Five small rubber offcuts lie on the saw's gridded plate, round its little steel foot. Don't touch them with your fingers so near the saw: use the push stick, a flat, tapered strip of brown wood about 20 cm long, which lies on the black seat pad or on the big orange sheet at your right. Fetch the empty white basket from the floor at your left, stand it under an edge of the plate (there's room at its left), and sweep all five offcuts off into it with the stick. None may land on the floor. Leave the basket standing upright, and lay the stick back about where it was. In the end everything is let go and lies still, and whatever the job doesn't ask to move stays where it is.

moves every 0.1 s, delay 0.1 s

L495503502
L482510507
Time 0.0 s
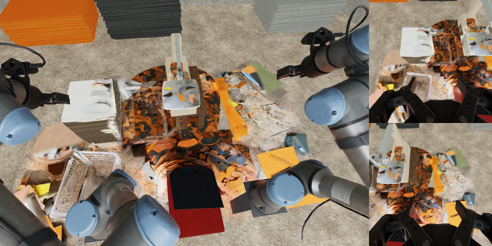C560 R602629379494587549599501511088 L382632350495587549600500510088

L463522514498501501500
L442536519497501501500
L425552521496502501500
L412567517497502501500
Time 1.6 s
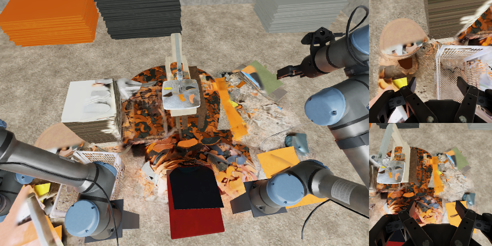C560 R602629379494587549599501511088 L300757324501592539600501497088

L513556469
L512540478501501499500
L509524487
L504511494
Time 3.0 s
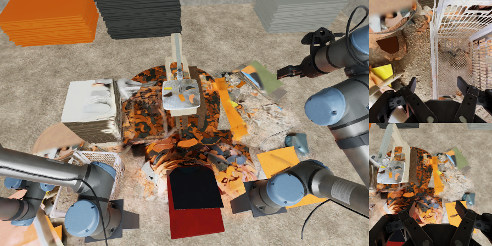C560 R602629379494587549599501511088 L305792314503599513600498495088

L502536499485499503500
L501517500493500502500
L500505500
hold
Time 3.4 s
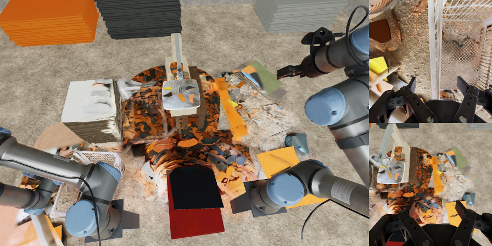C560 R602629379494587549599501511088 L305801313500600500600500496088

hold
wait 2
L500500501500500500460
L500500501500500500460
L500500500500500500460
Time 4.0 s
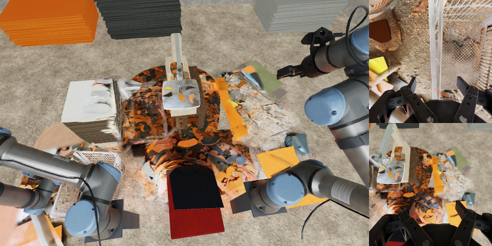C560 R602629379494587549599501511088 L305801314500600500600500496070

L500500500500500500460
L500500500500500500460
L500500500500500500460
L500500500500500500467
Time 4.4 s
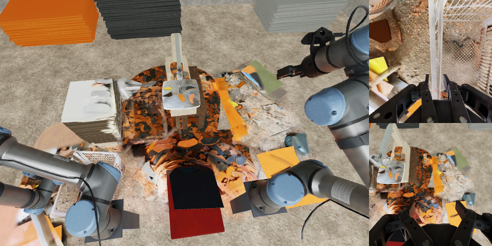C560 R602629379494587549599501511088 L305801314500600500600500496017

L500500500500500500483
L500500500500500500493
L501500500500500500494
L501500500500500500494
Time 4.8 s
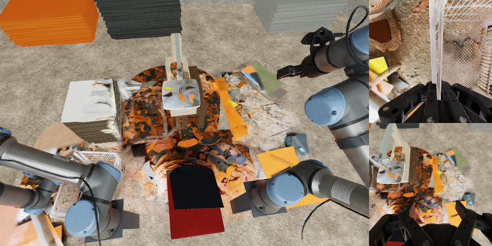C560 R602629379494587549599501511088 L305801314500600500600500496006

L500500500500500500494
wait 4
L500494500
L500488500
L500483500
L499483500
L499483500
L499482500
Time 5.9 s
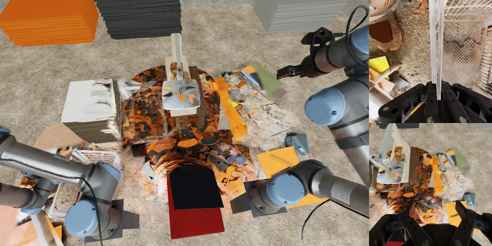C560 R602629379494587549599501511088 L306796313501600500600499496006

L499487500
L499493500
hold
hold
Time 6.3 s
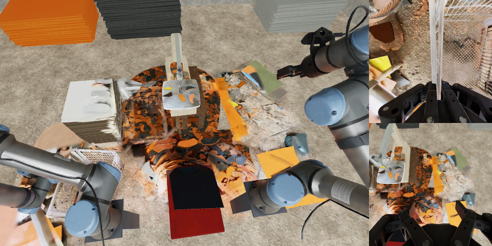C560 R602629379494587549599501511088 L305793313500600500600500496006

L505495508500501500494
L522487527500504500494
L547474553500508500494
L574463571500511501494
L596457576500513501494
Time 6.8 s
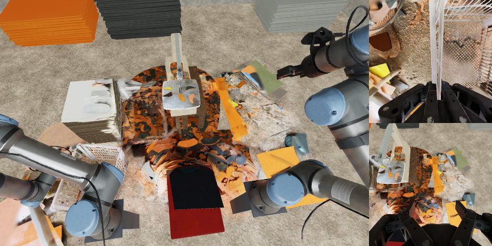C560 R602629379494587549599501511088 L319785329500600500599500488006

L612456569500515500494
L617458555500515500494
L611463538500513500494
L591472521500510500494
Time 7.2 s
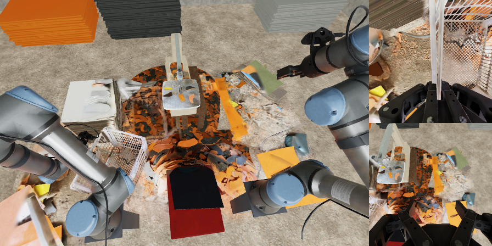C560 R602629379494587549599501511088 L364769351500600500595500469006

L559482509500507500494
L526492503500503500494
L507498501
hold
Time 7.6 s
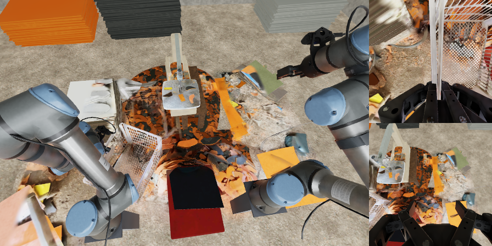C560 R602629379494587549599501511088 L375766353500600500594500465006

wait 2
L500500504
L502502512500497500494
L506504525500492500494
L511507537500487500494
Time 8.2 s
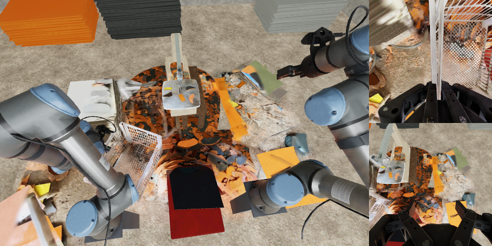C560 R602629379494587549599501511088 L375766357500600500595500469006

L516508546500485500494
L521510552500483500494
L527510556500482500494
L532510557500481500494
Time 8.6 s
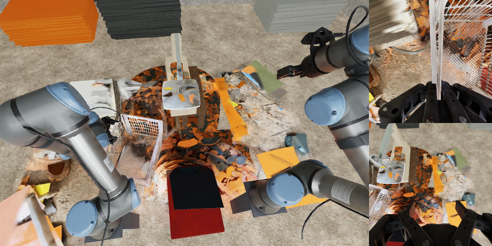C560 R602629379494587549599501511088 L382769375500600500599500489006

L535509554500482500494
L536509548500483500494
L534507540500486500494
L528506531500489500494
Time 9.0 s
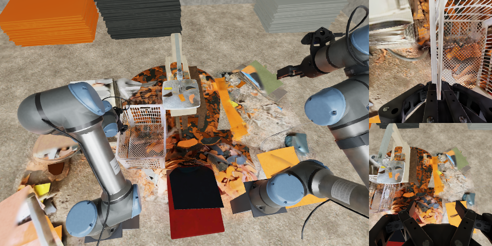C560 R602629379494587549599501511088 L395772393500600500599500511006

L519504519499493500494
L508502508500497500494
L502501502
hold
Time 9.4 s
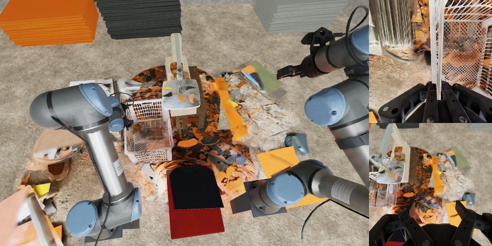C560 R602629379494587549599501511088 L399773398500600500599500516006

hold
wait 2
L499504509
L498515530500500498494
L497531555501500496494
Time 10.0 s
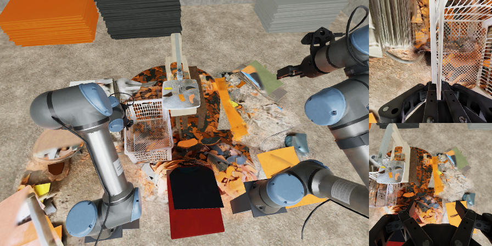C560 R602629379494587549599501511088 L398776404501600501599499516006

L497545572502500494494
L497551573502500494494
L499547562501500495494
L501533540500500497494
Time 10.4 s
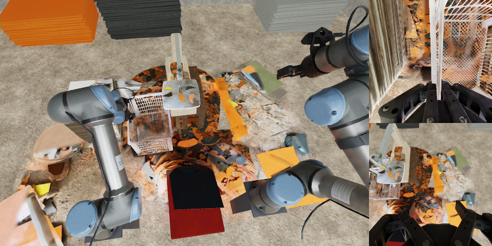C560 R602629379494587549599501511088 L397791427507600503598493516006

L502517517
L501505503
hold
hold
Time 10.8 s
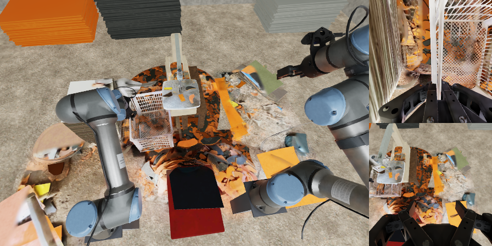C560 R602629379494587549599501511088 L397795431508600503598492516006

hold
L501500499500500500525
L501500499500500500525
L501500500500500500525
L500499501500500500514
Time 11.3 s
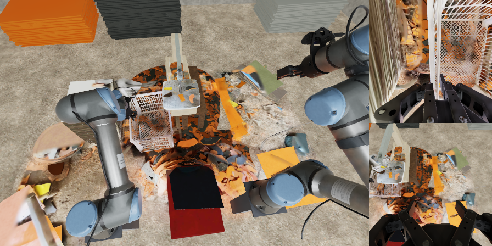C560 R602629379494587549599501511088 L397795431508600503598491516030

hold
hold
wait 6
L499494500
L499488500500500502500
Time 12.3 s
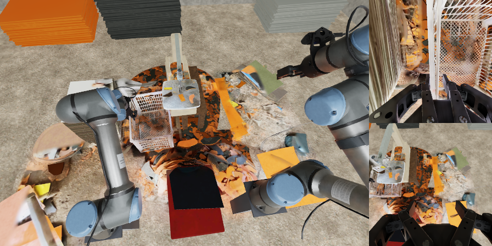C560 R602629379494587549599501511088 L397795431508600503598491516031

L499483500500500503500
L500485500500500503500
L501485500500500503500
L502485499499500503500
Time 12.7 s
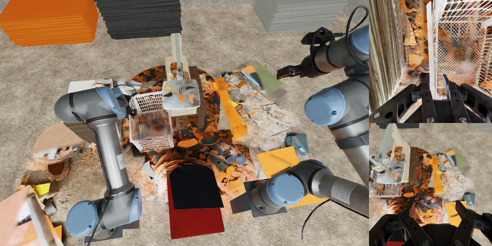C560 R602629379494587549599501511088 L397789431504600503599495516031

L503484499499500503500
L502487499
L505488500500500502500
L507488499500500502500
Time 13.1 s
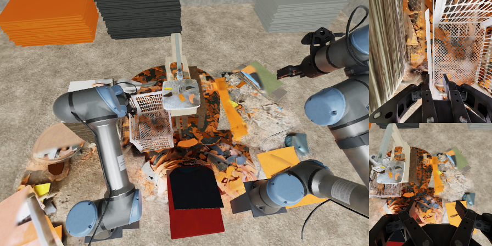C560 R602629379494587549599501511088 L398784431502600502599498516031

L508488499
L504493499
L502498500
hold
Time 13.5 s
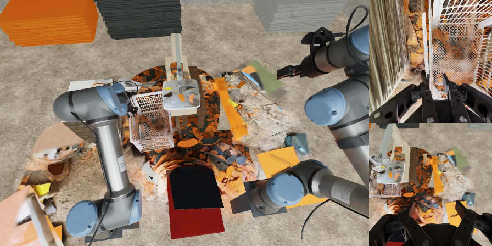C560 R602629379494587549599501511088 L400781431501600502599499516031

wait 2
L500493500
L501473499501500497500
L503444497503499492500
L505416493505499487500
L507396487507499484500
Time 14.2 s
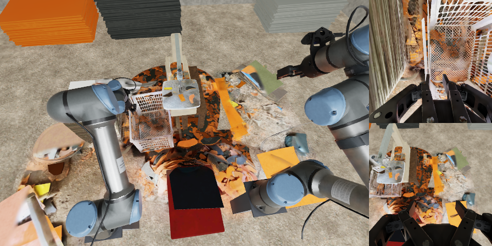C560 R602629379494587549599501511088 L401765430509600505598491517031

L511383479508499482500
L515377471509499481500
L519377464510499482500
L522385459511499483500
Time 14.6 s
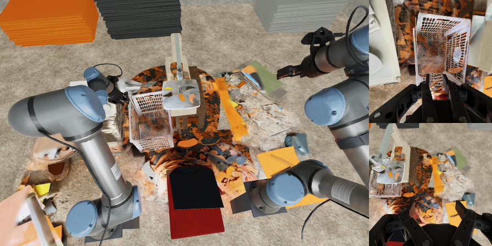C560 R602629379494587549599501511088 L406722420531594515593467516031

L523398457511499484500
L522416461510499486500
L518437468508499490500
L512462480505499494500
